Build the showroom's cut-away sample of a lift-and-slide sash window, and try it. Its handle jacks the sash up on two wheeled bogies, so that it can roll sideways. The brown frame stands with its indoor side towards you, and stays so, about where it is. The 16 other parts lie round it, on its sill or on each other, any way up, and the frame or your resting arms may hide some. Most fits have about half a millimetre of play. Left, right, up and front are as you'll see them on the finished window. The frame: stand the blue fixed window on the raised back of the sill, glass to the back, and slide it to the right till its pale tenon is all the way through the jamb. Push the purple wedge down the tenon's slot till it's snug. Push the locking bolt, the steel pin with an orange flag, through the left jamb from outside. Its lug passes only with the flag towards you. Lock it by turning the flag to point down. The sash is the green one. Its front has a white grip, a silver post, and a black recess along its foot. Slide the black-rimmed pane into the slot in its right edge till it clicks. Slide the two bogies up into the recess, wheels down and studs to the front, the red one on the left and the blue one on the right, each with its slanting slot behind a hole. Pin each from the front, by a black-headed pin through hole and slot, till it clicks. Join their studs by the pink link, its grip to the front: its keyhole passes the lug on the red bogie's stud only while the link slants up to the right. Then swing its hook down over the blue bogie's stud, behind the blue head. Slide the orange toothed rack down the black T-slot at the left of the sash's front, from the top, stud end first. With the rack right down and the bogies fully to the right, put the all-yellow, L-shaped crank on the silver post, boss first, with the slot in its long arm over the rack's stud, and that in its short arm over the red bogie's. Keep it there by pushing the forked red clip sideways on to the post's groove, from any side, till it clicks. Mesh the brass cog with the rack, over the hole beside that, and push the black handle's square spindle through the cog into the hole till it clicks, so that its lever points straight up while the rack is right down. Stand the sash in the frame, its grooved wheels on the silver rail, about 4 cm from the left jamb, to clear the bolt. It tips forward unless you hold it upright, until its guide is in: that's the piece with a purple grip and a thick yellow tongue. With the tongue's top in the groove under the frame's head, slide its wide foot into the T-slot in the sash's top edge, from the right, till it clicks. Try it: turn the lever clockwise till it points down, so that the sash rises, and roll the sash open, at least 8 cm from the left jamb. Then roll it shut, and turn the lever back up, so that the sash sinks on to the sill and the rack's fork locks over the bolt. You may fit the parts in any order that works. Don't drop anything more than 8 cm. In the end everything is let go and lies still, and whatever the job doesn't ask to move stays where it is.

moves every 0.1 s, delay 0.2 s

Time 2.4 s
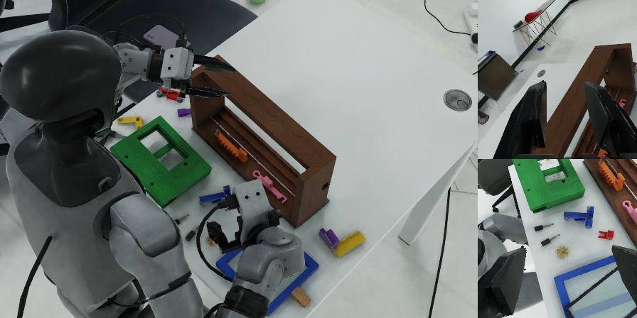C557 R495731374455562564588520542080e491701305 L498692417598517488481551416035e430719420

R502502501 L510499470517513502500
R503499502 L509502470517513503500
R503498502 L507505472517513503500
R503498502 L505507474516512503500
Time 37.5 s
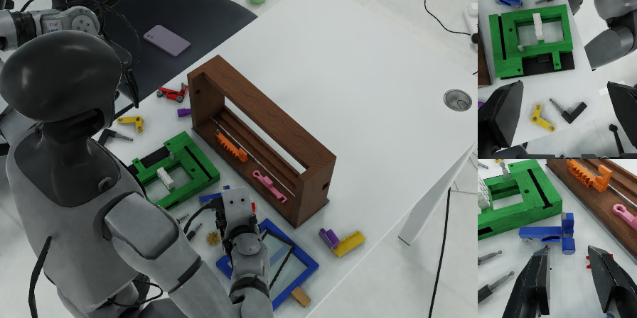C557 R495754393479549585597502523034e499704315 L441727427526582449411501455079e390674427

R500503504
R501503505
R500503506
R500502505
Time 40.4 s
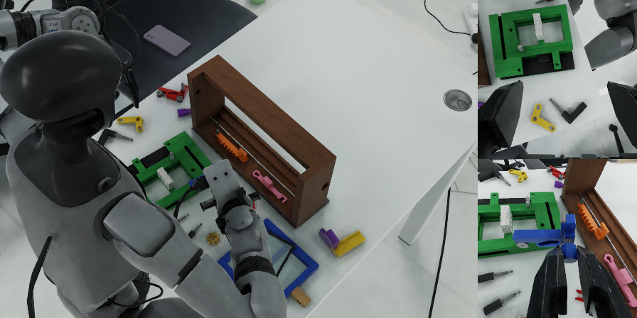C557 R490737398472548583590482540013e505696316 L441727427526582449411501455079e390674427

R488486505508484484490
R487487505508484484490
R486489503507484485490
R486490504507484485490
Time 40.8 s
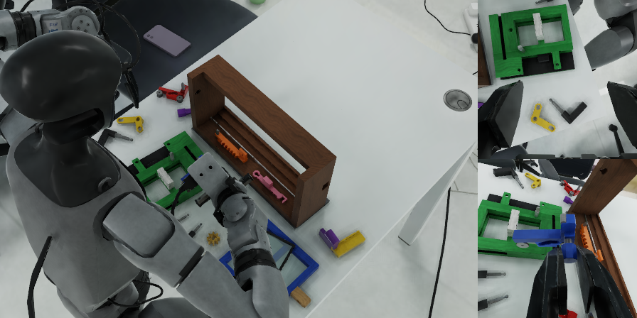C557 R486732400465546581575463554013e506696318 L441727427526582449411501455079e390674427

R485491504507484485490
R485493504508484485490
R485493504508484485490
R486494504508484485490
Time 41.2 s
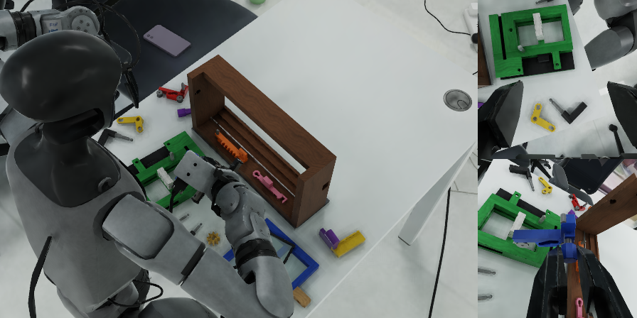C557 R482728402458548577555446563013e508695321 L441727427526582449411501455079e390674427

R486494504507485485490
R486495504507485485490
R486495505507484485490
R486496505507484485490
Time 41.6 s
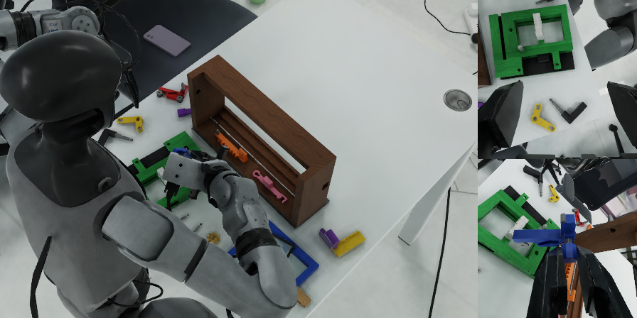C557 R477726404453549573531432566013e509696325 L441727427526582449411501455079e390674427

R487497504507485485490e501506515
R488499504507485485490e501506515
R488498506508485485490
R494497506506491489490
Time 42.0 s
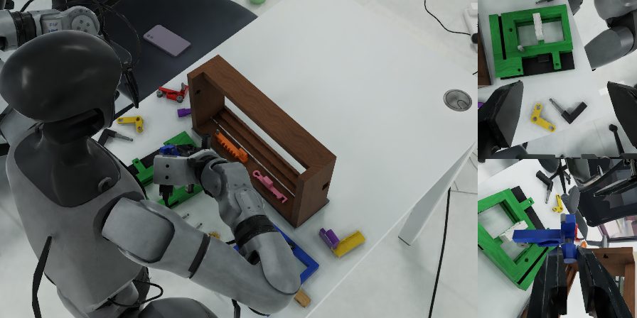C557 R471724406448553567505424565013e511697330 L441727427526582449411501455079e390674427

R494500503504492491490
R494500503504492491490
R492498504505490491490
R496500503503494494490
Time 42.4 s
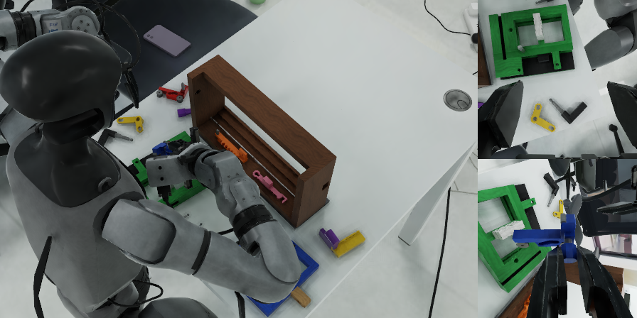C557 R468724408447556563486421559013e511698335 L441727427526582449411501455079e390674427

R498500503502496495490
R497499503503496495490
R496498504504495494490
R496499503503494494490
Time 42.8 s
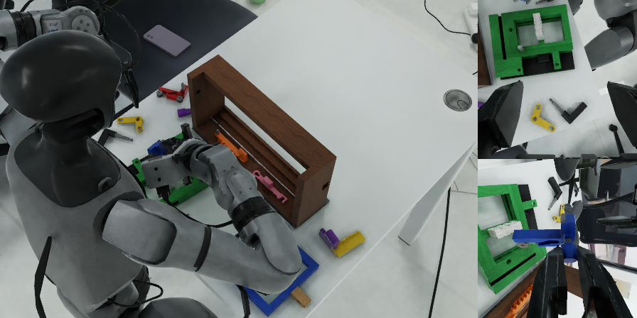C557 R465724408446559560475420555013e512698338 L441727427526582449411501455079e390674427

R496499503503494494490
R498499503502496496490
R500499503502498498490
R501498502
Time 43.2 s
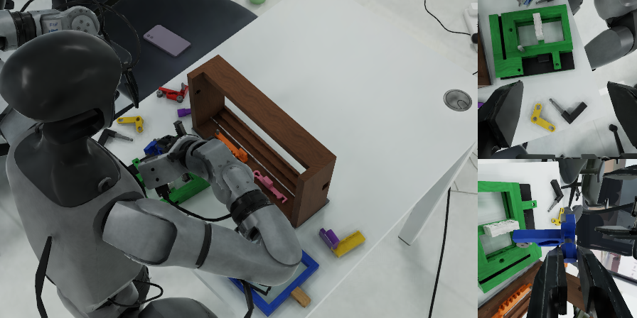C557 R464724409445560558466421550013e512698341 L441727427526582449411501455079e390674427

R501498502
R501497503
R501497503
R501498502
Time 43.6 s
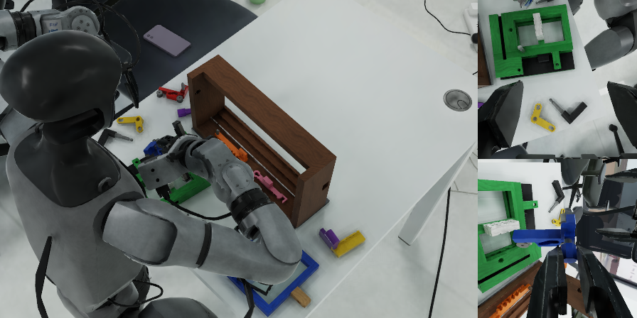C557 R463724409445561557464421550013e512698341 L441727427526582449411501455079e390674427

R500498502
hold
hold
hold
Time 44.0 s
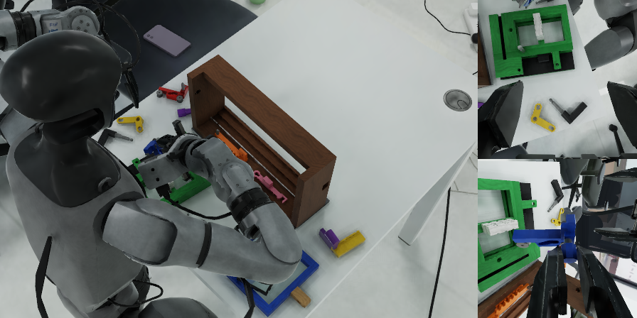C557 R463724409445561558464421549013e512698342 L441727427526582449411501455079e390674427

R496500502503495495490
R491500504505490489490
R487503504506486485490
R487506502505485485490
R488507502505485485490
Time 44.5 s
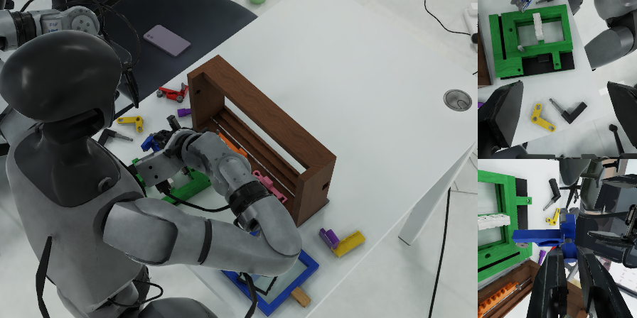C557 R461722411446562557455421542013e512697345 L441727427526582449411501455079e390674427

R488507502505485485490
R488508503505485484490
R489508503505485484490
R489509504505485484490
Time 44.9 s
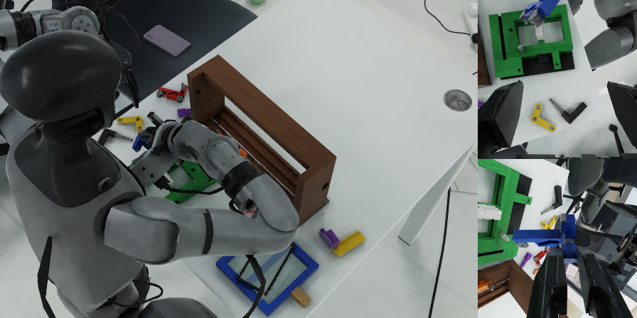C557 R456723413447567552434429525013e512695354 L441727427526582449411501455079e390674427

R490509504506485485490
R490510504506486485490
R491510504506486484490
R490511504506486484490
